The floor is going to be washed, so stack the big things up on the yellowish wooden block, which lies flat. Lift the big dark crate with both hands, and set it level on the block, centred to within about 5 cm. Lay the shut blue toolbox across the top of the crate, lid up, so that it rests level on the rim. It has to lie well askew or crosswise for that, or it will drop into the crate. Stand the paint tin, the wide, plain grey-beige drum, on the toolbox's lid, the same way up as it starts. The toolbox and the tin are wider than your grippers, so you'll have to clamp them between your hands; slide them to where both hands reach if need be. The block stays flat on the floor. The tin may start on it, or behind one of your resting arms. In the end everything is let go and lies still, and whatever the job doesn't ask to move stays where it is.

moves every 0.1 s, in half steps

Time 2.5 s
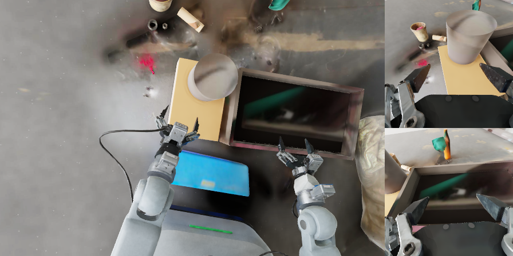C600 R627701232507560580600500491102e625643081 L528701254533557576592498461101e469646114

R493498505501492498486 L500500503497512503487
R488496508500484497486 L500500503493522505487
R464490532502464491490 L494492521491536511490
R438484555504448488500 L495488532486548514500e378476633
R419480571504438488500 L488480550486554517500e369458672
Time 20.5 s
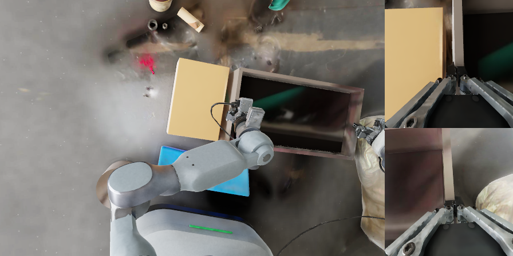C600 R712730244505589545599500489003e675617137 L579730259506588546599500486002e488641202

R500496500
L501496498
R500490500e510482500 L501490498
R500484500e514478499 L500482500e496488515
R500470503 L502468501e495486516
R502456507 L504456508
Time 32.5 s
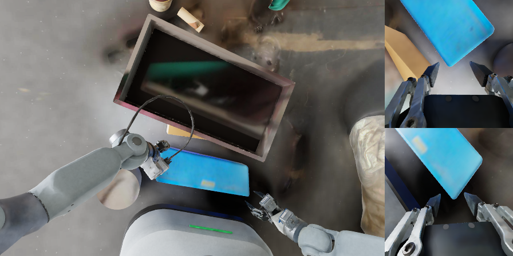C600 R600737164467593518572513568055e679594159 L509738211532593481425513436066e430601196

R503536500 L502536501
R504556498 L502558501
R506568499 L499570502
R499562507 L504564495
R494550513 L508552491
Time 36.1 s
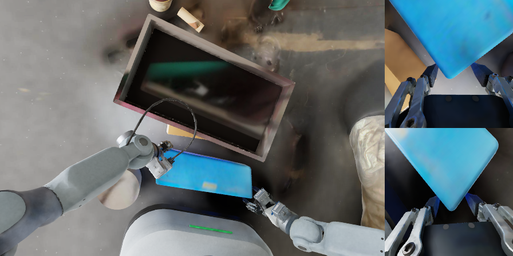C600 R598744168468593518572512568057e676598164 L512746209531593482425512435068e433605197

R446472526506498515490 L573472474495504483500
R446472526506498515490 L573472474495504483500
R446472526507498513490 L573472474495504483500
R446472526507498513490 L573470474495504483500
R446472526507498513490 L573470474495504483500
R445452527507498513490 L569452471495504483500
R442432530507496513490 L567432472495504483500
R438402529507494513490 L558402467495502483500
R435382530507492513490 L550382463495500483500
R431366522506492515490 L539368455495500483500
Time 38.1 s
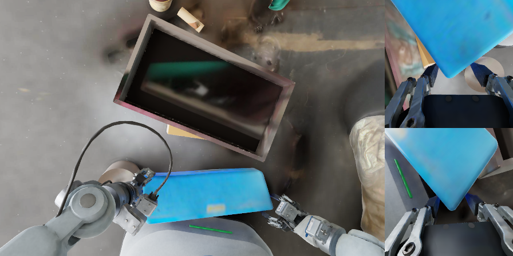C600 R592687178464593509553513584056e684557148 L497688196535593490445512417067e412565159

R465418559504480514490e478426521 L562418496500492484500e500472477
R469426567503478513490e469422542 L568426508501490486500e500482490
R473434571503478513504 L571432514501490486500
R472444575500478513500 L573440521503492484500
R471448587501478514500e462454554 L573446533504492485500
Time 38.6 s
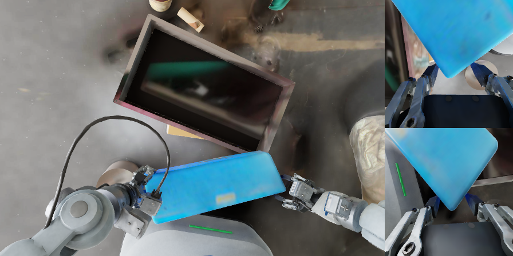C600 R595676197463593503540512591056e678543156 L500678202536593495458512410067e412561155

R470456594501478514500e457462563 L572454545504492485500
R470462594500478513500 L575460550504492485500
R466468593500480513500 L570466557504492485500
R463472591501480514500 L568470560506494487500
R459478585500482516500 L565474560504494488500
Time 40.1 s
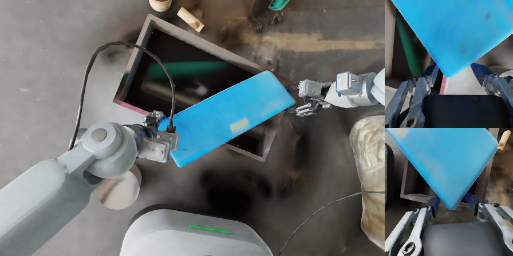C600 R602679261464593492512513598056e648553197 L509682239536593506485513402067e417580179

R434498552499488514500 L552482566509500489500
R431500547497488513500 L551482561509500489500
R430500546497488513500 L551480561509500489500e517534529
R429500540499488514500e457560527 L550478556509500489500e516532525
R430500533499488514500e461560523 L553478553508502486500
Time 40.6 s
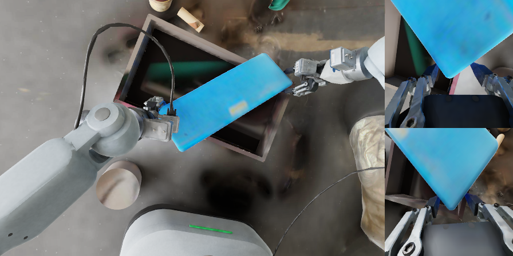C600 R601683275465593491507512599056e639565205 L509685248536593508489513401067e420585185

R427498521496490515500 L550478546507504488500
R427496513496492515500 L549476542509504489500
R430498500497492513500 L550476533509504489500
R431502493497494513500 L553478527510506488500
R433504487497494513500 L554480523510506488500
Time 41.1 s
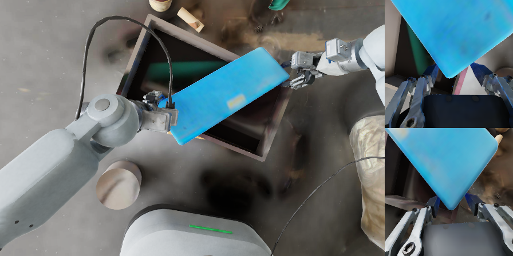C600 R600686280464593491506512599056e634573207 L509689252535593509490513401067e421587187

R432506486496494515500 L555482521509506489500
R443504488496494512500 L547486515506506489500
R454502491498494509500 L537490509505504491500
R474504494498496506500e501518498 L518498499504502495500
R494508498499500502500e505520497 L502508494501500498500
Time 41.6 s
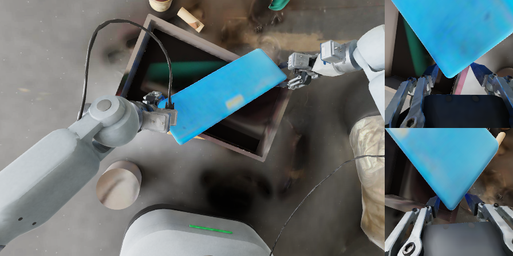C600 R601690280465593490505512599055e633576207 L509691252536593509490513401066e421588187

R490502500 L505504497
R487498500 L507502498
R487498500 L507500498
R487498500 L507500498
R487498500 L507500498
R487498500 L507500498
R487498500 L507500498
R487498500 L507500498
R498498499500500503533 L500500500500500500522
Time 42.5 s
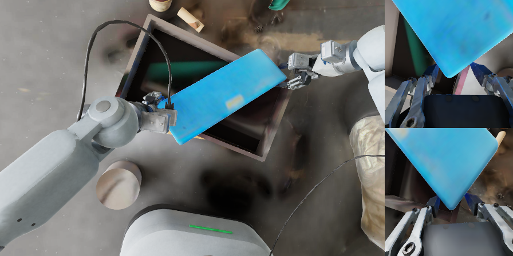C600 R600690280464593490506513599058e635577207 L509691252536593510490514401068e421588186

R508500499500500500533 L492500501500500500522
R527486496505498504525 L477482497500500500518
R542470493508496509508 L461466494500500500505
R546448488515492517500 L450430483
R532436482518488522500 L443404472
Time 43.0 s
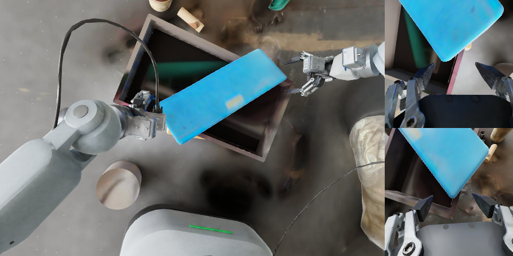C600 R606683279455589496500505600087e644572202 L500683248536593508490513401087e417580178

R511434470518488525500 L440390457
R493440461517490524500 L443388444
R470452445517488524500 L441394427
R456460436515488523500 L442400419503498500500
R436476417514488521500 L440416405505496497500
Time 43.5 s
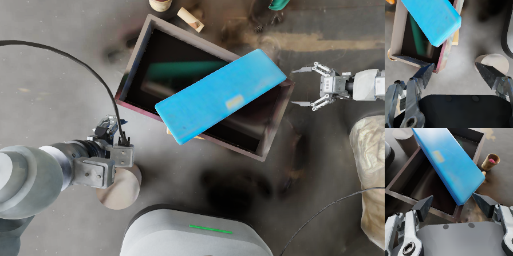C600 R601669269438578505492487599087e661564189 L483657231537592510492514401087e414559149

R420486408514488521500 L440426400507494495500e538386335
R403502391512488520500 L439454394505492494500e560392340
R398516384509490518500 L440472395505492494500
R393528381504492514500 L448496399505490494500
R394536386504494511500 L454506411506490492500
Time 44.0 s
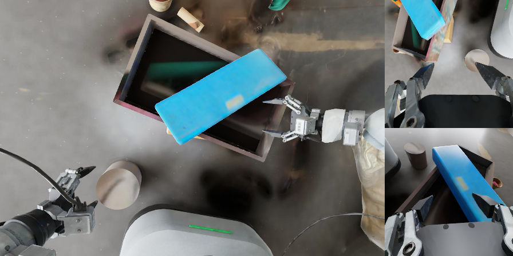C600 R577671246427567509488475596087e670564179 L468648206541589518499520402087e427538113

R396544387502494507500 L460522419505492491500
R397548389501494506500 L458534428503490493500
R396552393 L462546436502490494500e533486465
R395554395 L463552444504492495500e522494476
R395558397 L466562447502492494500
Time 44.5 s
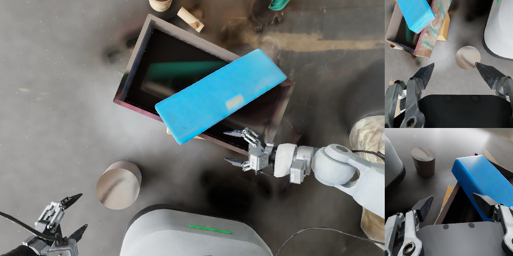C600 R552684222424565509487472595087e667573183 L459658189545586524505524403087e437536100

R397560399 L466570452502492494500
R397562401 L470580461503492497500
R396564406 L472588467503494497500
R394564412 L479598475e461548523
R396566416 L478608480e454552535
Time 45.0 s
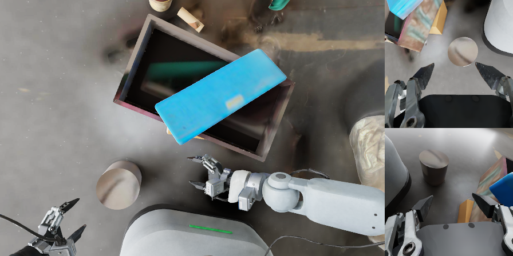C600 R525699201424565508487473595087e653591193 L453680180546584527510526404087e432546100

R398566423 L481622485
R400568430 L483634492
R419556447 L487632500
R439544464 L489622504e449572579
R470526486e484548482 L491590505e461548571
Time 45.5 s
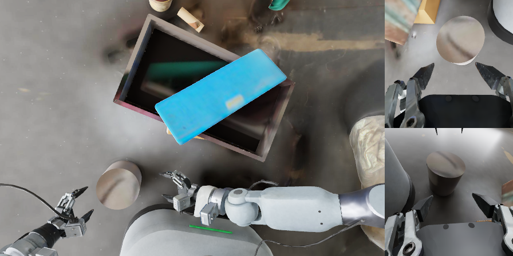C600 R505712187424565507486474595087e637610196 L451710180547584528510526404087e420564113

R485514493e503536477 L493566497
R500506503 L493534497
R503504503 L494512501
R506504502 L495502503
R506504502 L497502503
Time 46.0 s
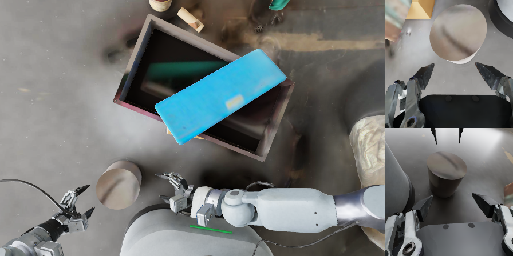C600 R503713186424565507486474595087e637614194 L450716179546584527510525404087e418568118

R506504502
R504504501
R503502500
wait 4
R502514501 L499520502
R502528501 L499542502
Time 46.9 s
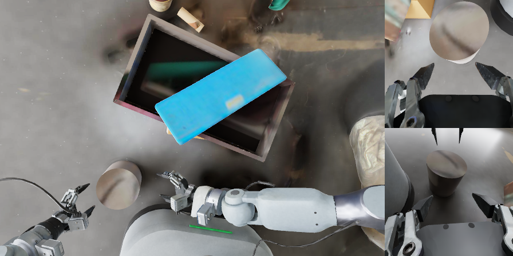C600 R504715187424565507486473595087e637615193 L450718180546584527510526404087e417570119

R503542500 L497562500
R500544497e497536475 L497574497500498500500
R500548500e498542470 L508566499
R502550504 L521556499e497546523
R501542506 L533530506e498528519
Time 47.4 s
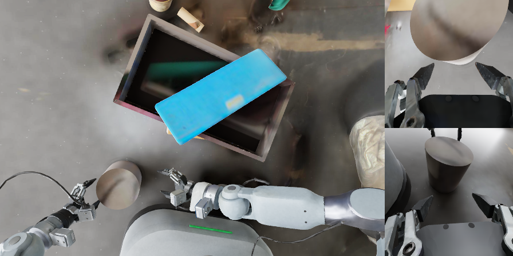C600 R504725187424565507486473595087e636623188 L452733180545585528511526404087e416582125

R496530502 L537510505
R490524497e492526481 L550500505
R487524497e493530477 L562498506
R483518499 L570496505
R480512502 L570494505
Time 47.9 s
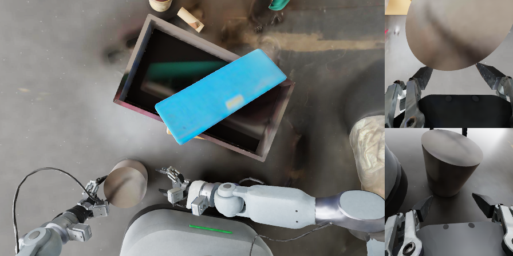C600 R502731186424565507486474595087e634628185 L463735182544585528511526404088e416585125

R476502498 L556494504
R480500499e495520483 L544494502
R483496499e501520480 L532496502
R484496497 L530494501499500494500
R483490496499500504500 L527492501501502493500
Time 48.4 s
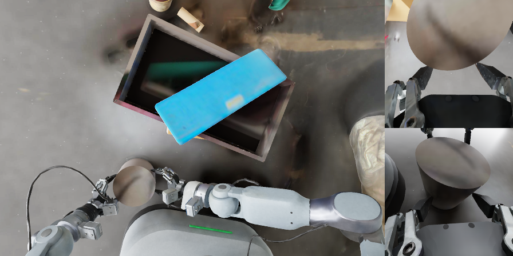C600 R498731186424565507486473595087e632631182 L470734183545585528511526404088e416587124

R478484490498498506500 L532488502501502493500
R479486488e499512489 L527490501501502493500e506506487
R480486489e499512489 L527490501502502494500e506506487
R480486489 L524488502502500494500
R480486489 L526488500501500493500
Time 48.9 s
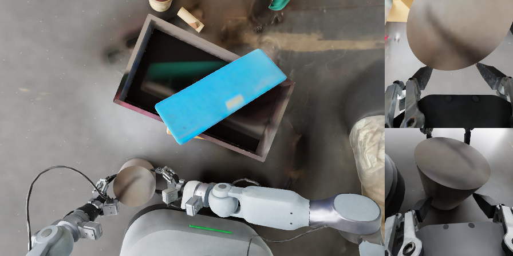C600 R498731186424565507486474596089e633632181 L470734183546584528511526404089e417587123

R482486491 L527488501501502493500
R482486491 L526488503501502493500
R482486491 L526488503501502493500
R482486491 L526488503502502494500
R479478491501498506495 L529482503502502494495
R476470488499498507495 L530476504501502493495
R473452489499498507495 L532462505502502491500
R471438492501498508505 L534450509503502493506
R471434492501498508500e513500493 L534446509503502493500
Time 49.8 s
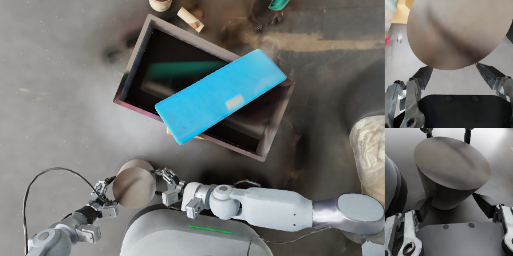C600 R498727186424565507486473595089e634631181 L470730182546585528511526404088e416583123

R472436490498498509500e514502489 L535446508502502491500
R473444489498498509500 L533456506502502491500
R473452489499498507500 L535464508502502491500
R473462489499498507500 L535472508502502491500
R473468489498498509500 L535478508503502493500
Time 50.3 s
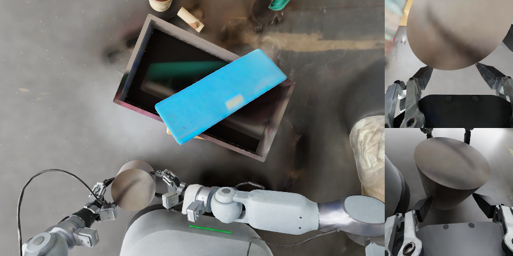C600 R498722186425565507486474595088e637631180 L469725182546585527511525404088e416578123

R475472490498498509500 L535482508503502493500
R475472490499498507500 L535482508502502491500
R473474489499498507500 L535482505502502491500
R473474489501498508500 L533482506502502491500
R472474490501498508500 L535482508503502493500
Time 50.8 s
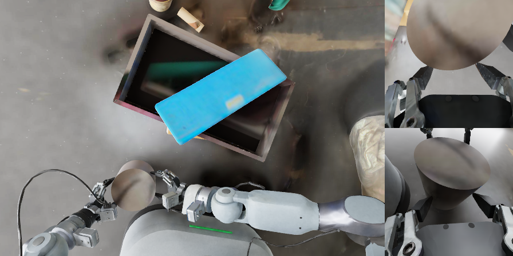C600 R498722186425565507486473595088e637631180 L469725182546585528511526404087e416578122

R473474489498498509500 L535482508503502493500
R473474489498498509500 L535482505502502491500
R473474489498498509500 L535482505502502491500
R475474490499498507500 L536482506502502491500
R475474490499498507500 L536482506502502491500
R475458496499498507500 L536466513502502491500
R475442503499496507500 L536450519502502491500
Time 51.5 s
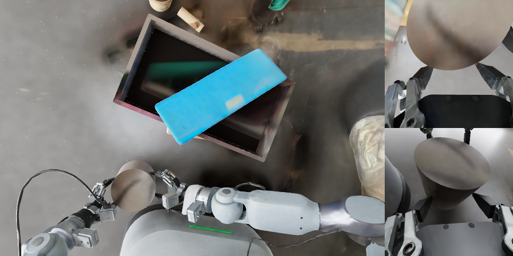C600 R498720186425565507487474596088e637630181 L469723183545585527511525404087e416576122

R472416516501496508500 L536424532505502491500
R471400523501498508500 L535408539505504491500
R471382530499498507500 L534390548502504491500e506440489
R471372536499498507500 L534382553502504491500e508438486
R472366541501496508500 L533376558505504491500
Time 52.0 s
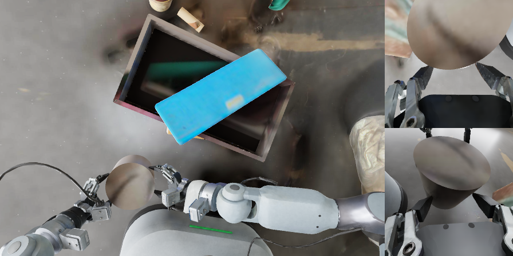C600 R497700196425566507487475596088e641621187 L469702192546585527511524404087e418564119

R473364540501496508500 L534374556503504493500
R478364544502496510500 L538374561505504494500
R484366546504496508500 L544376564505506494500e510462490
R489368548502496507500 L549378563506506492500e506466502
R492370548502496507500 L552380563505506494500
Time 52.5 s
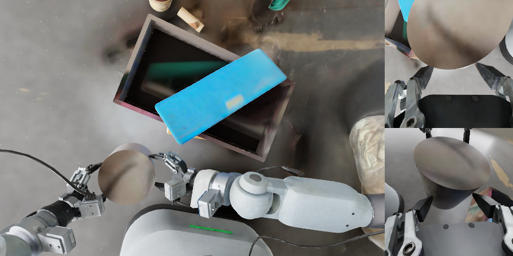C600 R498673210425565507487474596088e645607193 L470676206546585528512525404087e420556114

R502376548502496507500e515414530 L559384563503506493500
R508378550502494507500e517406527 L565388566503506493500
R520388555502494507500 L576394572505508494500
R527396555501498506500 L583400572505510494500e475512557
R540410555501502506500 L595412574505514494500e469516583
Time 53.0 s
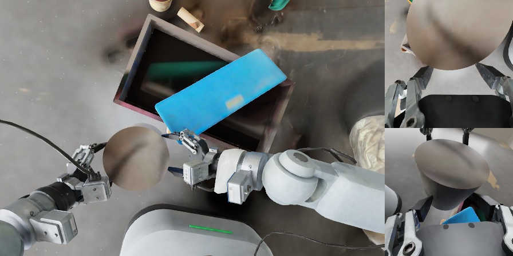C600 R508650227424565508488473596087e652588195 L479653224546584527512524404087e417559122

R547420553501504506500e537432486 L600422573504516495500
R557436551501506506500e540436479 L608438570502520494500
R562446550502508504500 L614446572503520493500
R569464545499510504500 L619464566502522494500
R570472544501510506500 L621472564502522494500
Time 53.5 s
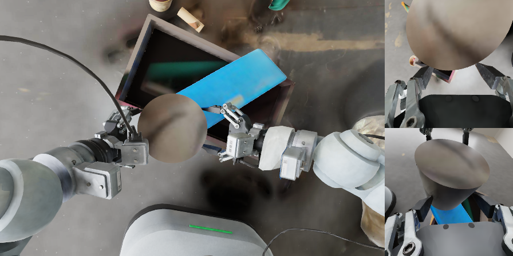C600 R528640243426565517498474596087e664577187 L500644243549584522502525403087e412568152

R571484542501510506500 L620484561502522494500
R571492542501510506500 L619494560502522494500
R571504539501510506500 L621506557501524496500
R572512538502510504500 L622512552501524496500
R568522534502510504500e521496471 L621518544501522496500
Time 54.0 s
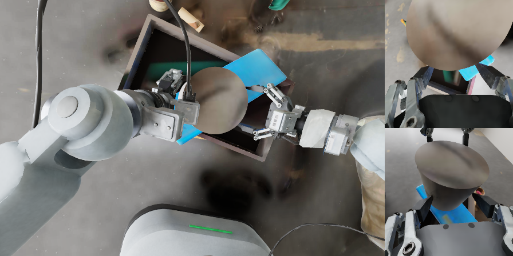C600 R552643257429564527512473596087e673577176 L524647260551584516488526404086e420578185

R562526532501508506500e516496477 L619524537498520496500e564552608
R545522524 L602522526498516496500e557546585
R531514520499500504500 L587514516498512493500
R505508509 L561510501498510493500
R492508501 L548510492501508493500
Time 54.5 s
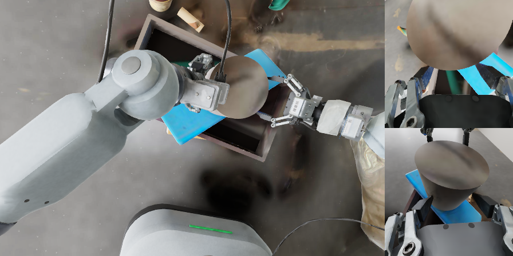C600 R566651264430565530517473595087e675577172 L538654269552584513482525405086e430586202

R479506494502496504500 L537506486499508494500
R475504493502496504500 L532504482499508494500
R475500493502496504500 L525502484499506494500
R476498491502496504500 L518500487498504496500
R478500492 L514500489
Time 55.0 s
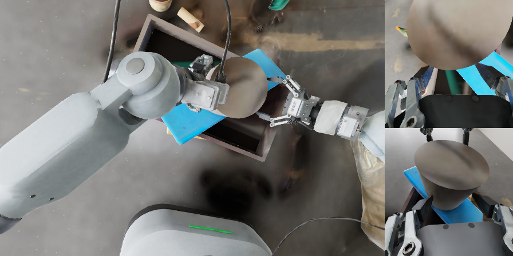C600 R567654264430565531517473595087e675578172 L539657269552584512482525405086e431587202

R482504493500496503500 L510504490
R483502492 L513502490
R482500491 L512500489
R480500489 L510498488
R480500489 L512498489
R480498489 L513498487
R480498489 L513498487
R480500489 L512498489
R480500489 L512498489
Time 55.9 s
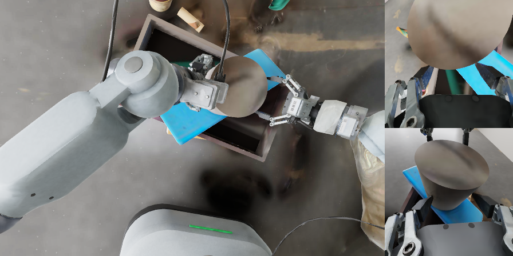C600 R567654264430564531518473595087e676578171 L539658270553584512481526405086e430587201

R500494484499496502514 L490494490498502499516
R520490478499496502514 L471490492498502499516
R553480460500498503511 L432480489500502500512
R577474452 L406472486
R576472435 L399466475
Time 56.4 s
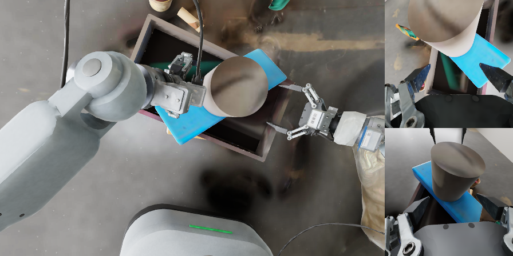C600 R577651257429564530517473595100e681576162 L527655267553584511480525405101e425583194

R562468427 L409464460
R540472435 L433470462
R525478450 L454478468
R506488474 L482488481
R500496490 L493494492
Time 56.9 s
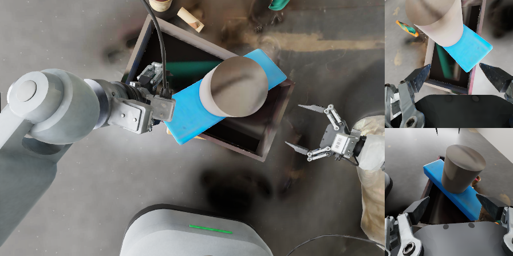C600 R588646244429563530517473595100e686573146 L512649260553584511480525405101e417577180

R497500497 L503496497
L503496497
L503496497
hold
hold
hold
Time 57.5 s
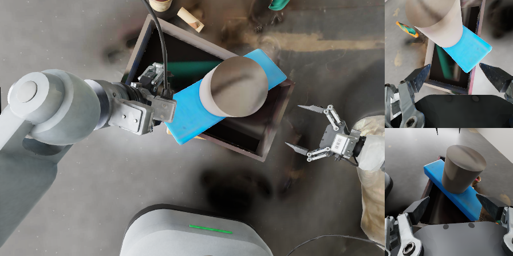C600 R588646244429563530517473595100e686573146 L512649260554584511480526405101e417577180

hold
hold
hold
hold
hold
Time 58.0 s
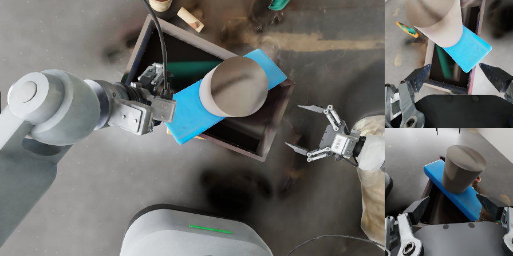C600 R587646244429563530516473595100e686573146 L512649259554584511480526405101e417577180

hold
hold
hold
hold
hold
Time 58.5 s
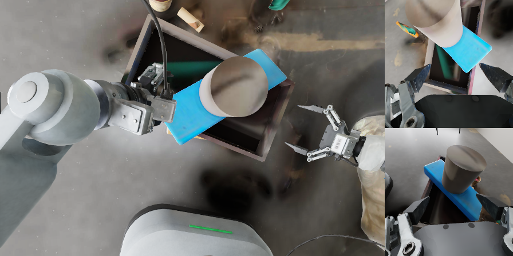C600 R587646244429563530516473595100e686573146 L512649259554584511480526405101e417577180

done
